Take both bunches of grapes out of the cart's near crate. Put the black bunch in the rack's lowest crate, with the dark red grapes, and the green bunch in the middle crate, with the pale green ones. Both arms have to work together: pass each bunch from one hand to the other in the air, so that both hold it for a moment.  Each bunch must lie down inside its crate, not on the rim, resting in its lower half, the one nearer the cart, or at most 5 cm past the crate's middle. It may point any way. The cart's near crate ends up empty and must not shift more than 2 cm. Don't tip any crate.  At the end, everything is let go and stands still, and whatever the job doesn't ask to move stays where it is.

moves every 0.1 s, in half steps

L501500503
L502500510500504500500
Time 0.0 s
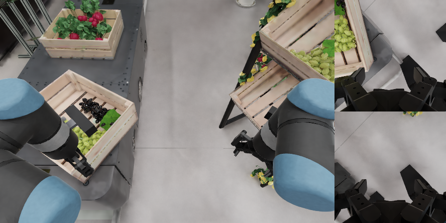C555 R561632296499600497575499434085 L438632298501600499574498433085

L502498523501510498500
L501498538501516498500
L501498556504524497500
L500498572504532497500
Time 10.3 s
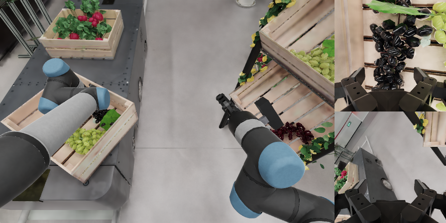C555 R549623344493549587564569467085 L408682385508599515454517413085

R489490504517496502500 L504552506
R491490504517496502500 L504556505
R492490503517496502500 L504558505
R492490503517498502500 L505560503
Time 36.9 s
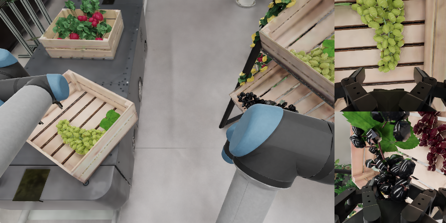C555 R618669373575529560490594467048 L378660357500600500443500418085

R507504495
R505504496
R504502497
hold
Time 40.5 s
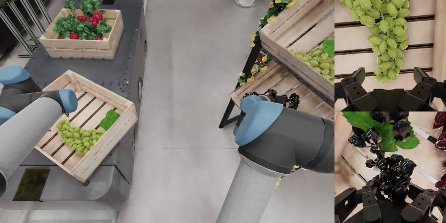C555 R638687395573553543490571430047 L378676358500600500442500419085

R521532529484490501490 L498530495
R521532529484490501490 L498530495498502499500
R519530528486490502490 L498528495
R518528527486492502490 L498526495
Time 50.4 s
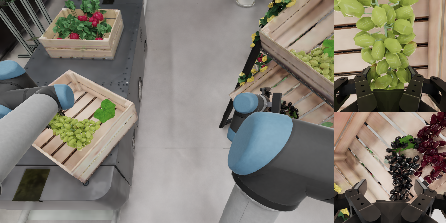C555 R620671381570559542494562422085 L378670357500600500441500419057

R480480483 L500452500
R484486487 L499456502
R490492493 L499462502
R493496496 L499466502
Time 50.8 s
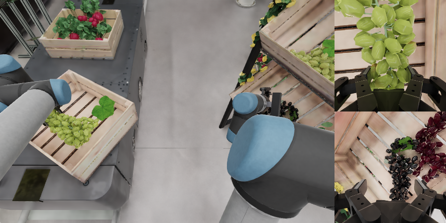C555 R618669379570559542494562422085 L378665357500600500441500419057

R495498497 L500470500
R495498497 L500472500
R496500498 L500476500
L500478500
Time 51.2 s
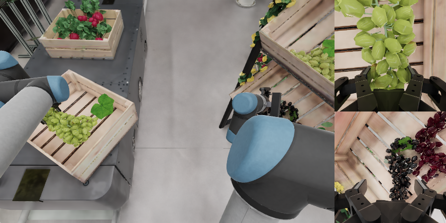C555 R618669379569559542494562422085 L378662357500600500441500419057

L499480502
L499480502
L499482502
L500484500
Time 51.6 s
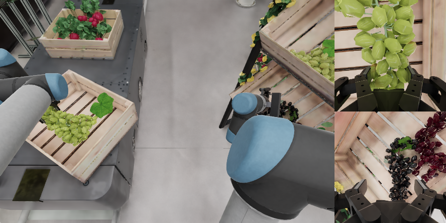C555 R617669379569559542494562422085 L378660357500600500441500419057

L500486500
L500486500
L500488500
L499488502
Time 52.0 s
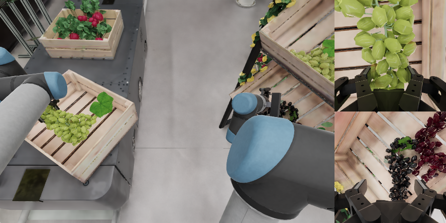C555 R617669379569559542494562422085 L378658357500600500441500419057

L499488502
L499488502
L500488500
L500488500
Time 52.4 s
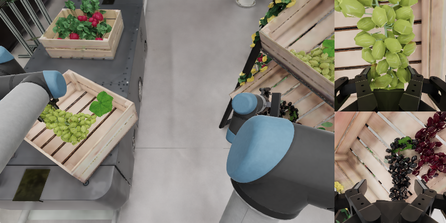C555 R617669379569558542494562422085 L378657357500600500441500419057

L500490500
L500490500
L499490502
L499490502
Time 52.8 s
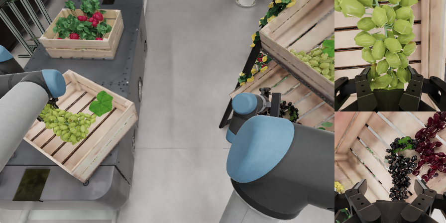C555 R617669379569558542494562422085 L378656357500600500441500419057

L499492502
L500494500
L500496500
hold
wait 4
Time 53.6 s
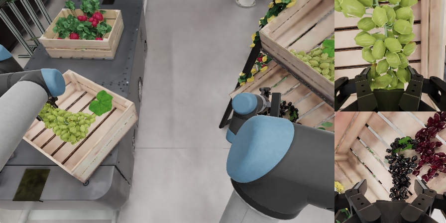C555 R617669379569558542494562422085 L378655357500600500441500419057

hold
R487492504501496498500
R451466518504484493500
R393428533509466487500
R320382545514444476500
R247334547522422466500
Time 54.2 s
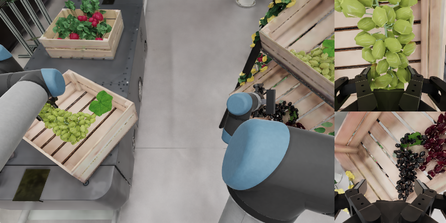C555 R610665382568555549503564423085 L378655357500600500441500419057

R283358533519434472500
R235326518524422461500
R300368506519442472500
R246332483527430460500
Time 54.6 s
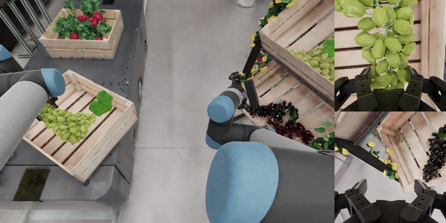C555 R579644386554540574537568436085 L378655357500600500441500419057

R304370479523446469500
R247330450531432457500
R304368454525448468500
R253332417535436457500
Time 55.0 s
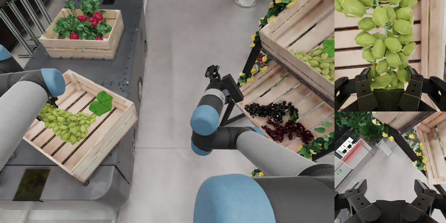C555 R556629384540526588559566454085 L378655357500600500441500419057

R310370428528452467500
R272338388539442459500
R325376407530456468500
R300352369541450460500
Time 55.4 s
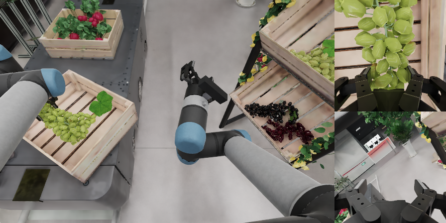C555 R528609373520506598578559480085 L378655357500600500441500419057

R350388394531462471500
R332372363540458466500
R335368344544458466500
R370394371536468473500
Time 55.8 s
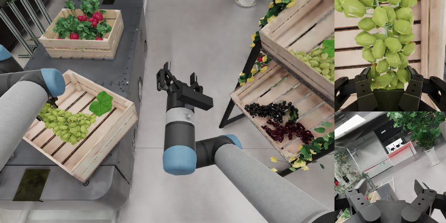C555 R508595358503490599587549503085 L378655357500600500441500419057

R384402371535472475500
R414426396528478481500
R441448425520486488500
R463468450513490493500
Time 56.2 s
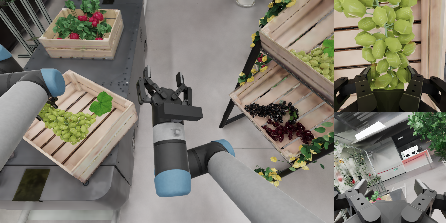C555 R497585346492478597590540517085 L378655357500600500441500419057

R480482469506494496500
R489490481
R493494487
R496496491
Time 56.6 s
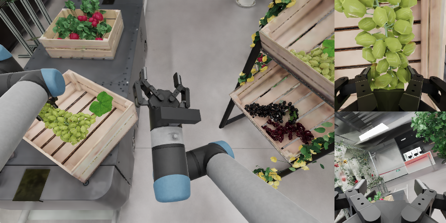C555 R496584344490476597590539519085 L378655357500600500441500419057

R496498494
R497498496
hold
hold
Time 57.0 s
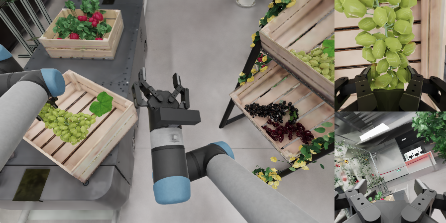C555 R495583343490476596590539519085 L378655357500600500441500419057

hold
L509498505502498496490
L532494516505494491490
L570486535509488482490
L615476556515480470490
L664460574519472458490
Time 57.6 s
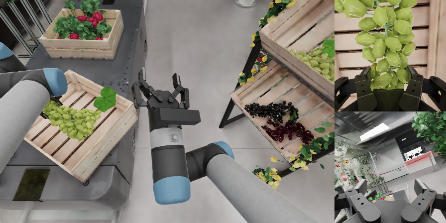C555 R495583343489476596590539519085 L385654360506600503445506417057

L711442587522466444490
L751422589519462431490
L704430570515472445490
L726412563510472436490
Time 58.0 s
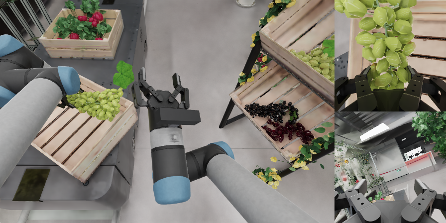C555 R495583343489476596590539519085 L407649370526596513459523412057

L745392553504474430490
L698408538502480443490
L724386527498480434490
L739368511490484427490
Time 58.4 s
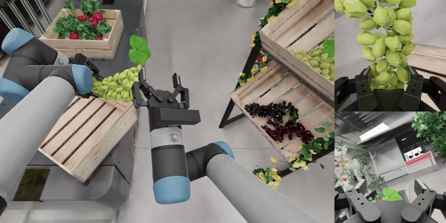C555 R495583343490476596590539519085 L436637376551584519478534408057

L693390504491488442490
L707372491484492434490
L709360474479496431490
L714348458474500428490
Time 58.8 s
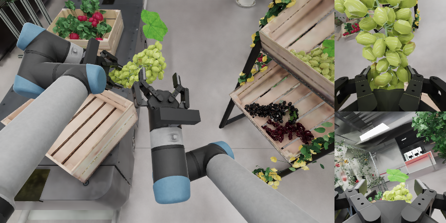C555 R495583343490476597590539519085 L461622376571568517492532406057

L666376461479502444490
L652378452477506448490
L631388450476508454490
L615396451478510460490
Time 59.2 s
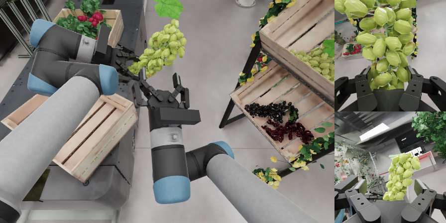C555 R495583343490476597590539519085 L479610371584553511497525403057

L590416456482510469490
L561440468489508478490
L535460480493504487490
L520476488496502494490
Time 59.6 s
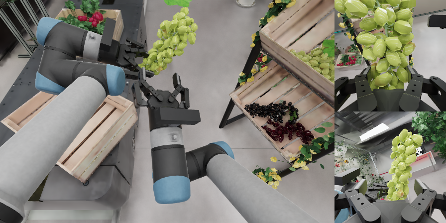C555 R495583343490476597590539519085 L489601367590543504496518402057

L511484492
L507488495
L505490496
L504492497
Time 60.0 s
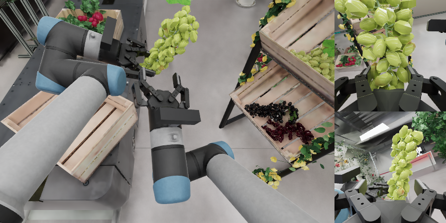C555 R495583343490476597590539519085 L490600366591542504496517402057

L501494498
hold
hold
hold
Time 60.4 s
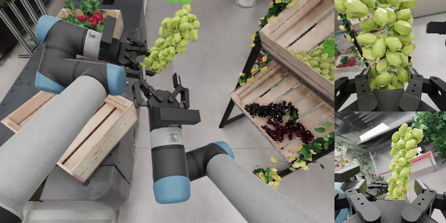C555 R495583343490476597590539519085 L490599366591542504496518402057

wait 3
R504498511499502502500
R509496522497504505500
R512496533495508509500
R515494541495508511500
R516494544494510512500
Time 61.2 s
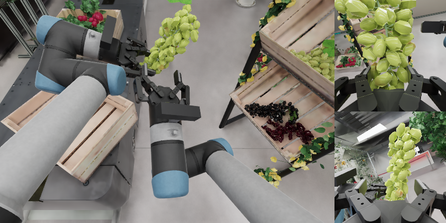C555 R496583346493477597589542517085 L490599366591542504496518402057

R514496539495508511500
R511496539495508509500
R510496541496506507500
R509494545496506507500
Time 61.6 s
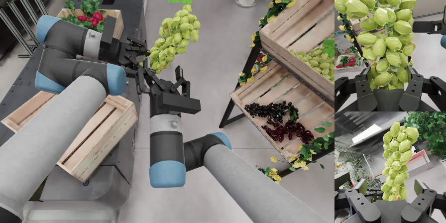C555 R498582351497478598588545513085 L490599366591542504496518402057

R509494545496506507500
R509494545496504507500
R508496542497504505500
R507496535495504504500
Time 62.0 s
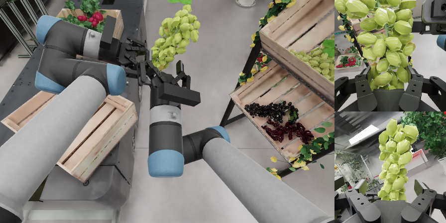C555 R499581356499479598587548511085 L490599366591542504496517402057

R504498531
R503498529
R502498528
R503498526
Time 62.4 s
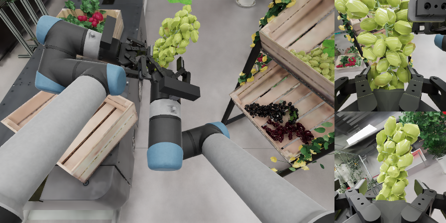C555 R499580359500481598587549509085 L490599366591542504496517402057

R501498525
R502498523
R501498521
R502498519
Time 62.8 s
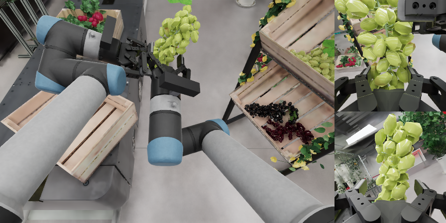C555 R499580362501481598587549509085 L490599366591542504496517402057

R500498518
R501500516
R499500515
R500500513
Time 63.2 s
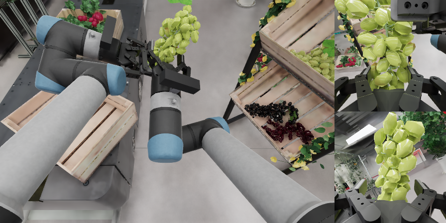C555 R500580363501481598587549509085 L490599366591542504496517402057

R500500513
R501500512
R501500512
R501500512
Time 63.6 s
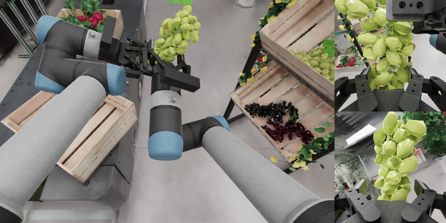C555 R500579365501481598587549509085 L490599366591542504496517402057

R499500511
R499500511
R499500511
R499500511
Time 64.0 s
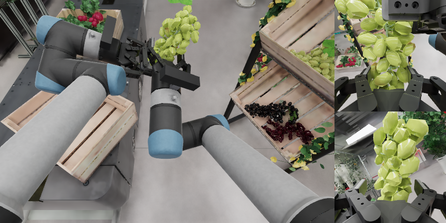C555 R500579366501481598587549509085 L490599366591542504496517402057

R499500511
R499502511499500502500
R500502509499500502460
R501502507499500502460
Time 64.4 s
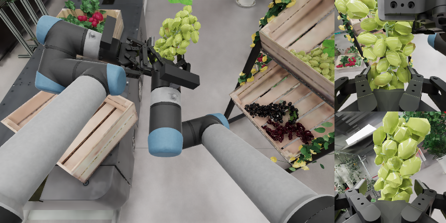C555 R500579367501481598586550509085 L490599366591542504496517402057

R500502504499500502460
hold
R501502503500500500460
R499502502500500500460
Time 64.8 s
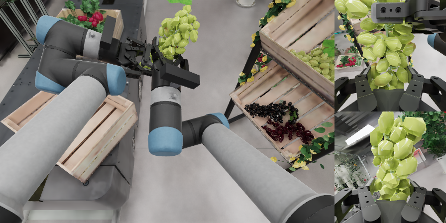C555 R500579367501481598586550509055 L490599366591542504496517402057

R499502502500500500460
R499502502500500500460
R500502500500500500460
hold
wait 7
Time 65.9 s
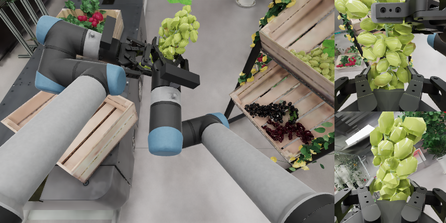C555 R500579367501481598586550509055 L490599366591542504496517402057

L500498500500500500528
L498498499500500500528
L496498500500500500528
L492496498500500500528
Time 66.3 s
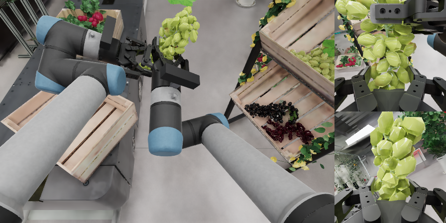C555 R500579367501481598586550509053 L490599366591542504496517402071

L489494499500500500521
R498498499500500500460 L485492499500500500506
R506504501500500500460 L478488500
R513510502500500500460 L470486501
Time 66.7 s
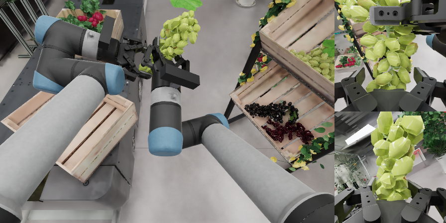C555 R500580367501481598586550509051 L489599366591542503495517402085

R517516502 L468484502
R521518504 L466482501
R521520502 L468482502
R521518502 L468482502
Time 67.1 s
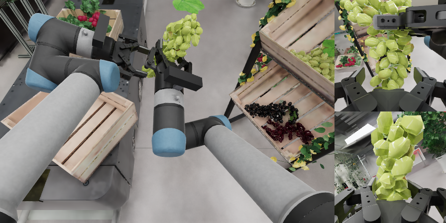C555 R502582367501481598586550509051 L486597366591542503495517402085

R519516503 L470484501
R517514502 L472484502
R515512501 L475486501
R515512501 L477486502
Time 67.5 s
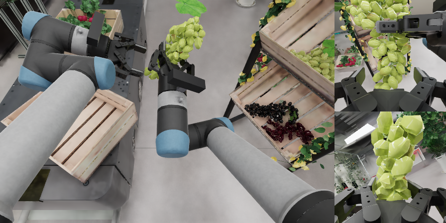C555 R504584368501481598586550509051 L483596366591542503495517402085

R513510500 L479488501
R513510502 L479488501
R511508501 L481488502
R511506501 L481490502
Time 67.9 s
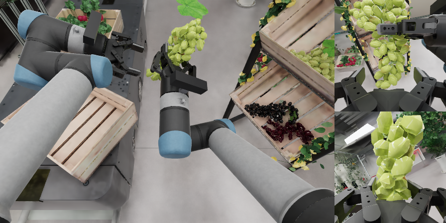C555 R505586368501481598586550509051 L481595365591542503495517402085

R509506500 L484490501
R509504500 L486490502
R508504502 L486490502
R506504501 L486490502
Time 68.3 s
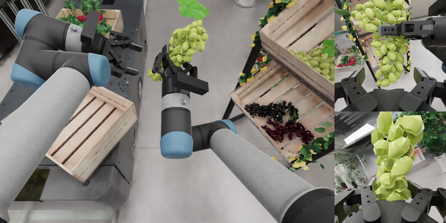C555 R506587368501481598586550509051 L480595365591542503495517402085

R506504501 L486490502
R506504501 L486492502
R507504499 L487492500
R507504499 L488492501
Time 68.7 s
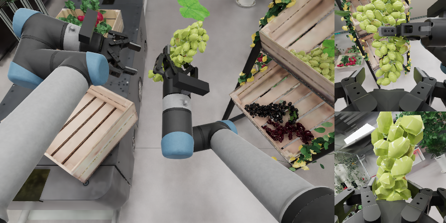C555 R507587368501481598586550509051 L479594365591542503495517402085

R507504499 L488492501
R509504500 L487492503
R508504502 L486490502
R506502501 L488492501
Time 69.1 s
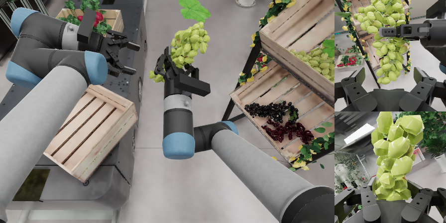C555 R508588368501481598586550509051 L478594365591542503495517402085

R504500500 L490492502
L493494501
L493494501
L493494501
L495494502
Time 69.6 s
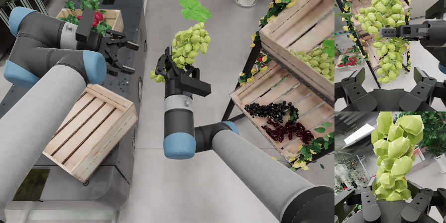C555 R508588368501481598586550509051 L478593365591542503496517402085

L495496502
hold
hold
hold
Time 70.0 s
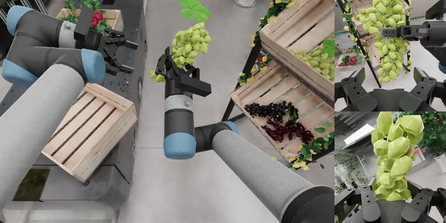C555 R508588368501481598586550509051 L477593366591542504496517402085

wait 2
R506500505499502502490
R528498521495506506490
R561494544491514513490
R604488569484524523490
R651482590481534533490
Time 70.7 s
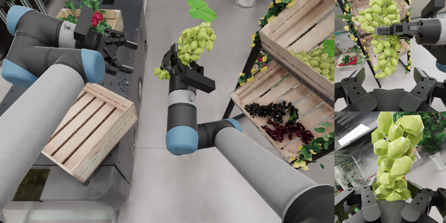C555 R514588373507485599584554503050 L477593366591542504496517402085

R697474602478544543490
R738468605476552551490
R695470579483544543490
R720466569484550546490
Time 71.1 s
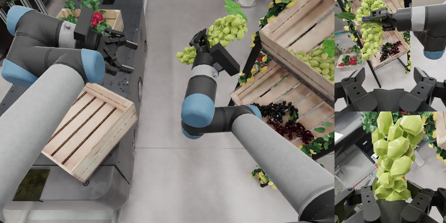C555 R539586385527498596571568482050 L477593366591542504496517402085

R746460555485556551490
R700466539489546539490
R730460525491556545490
R750454506493562546490
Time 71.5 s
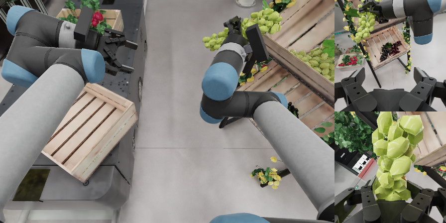C555 R565583391546510588552578464050 L477593366591542504496517402085

R702460500495550536490
R723454481496558538490
R729450464498562539490
R739446444500566540490
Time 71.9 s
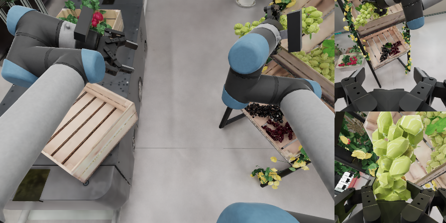C555 R592579390563521575528584453049 L477593366591542504496517402085

R735444431503568538490
R712446424503562533490
R674450427504554527490
R627460441504540518490
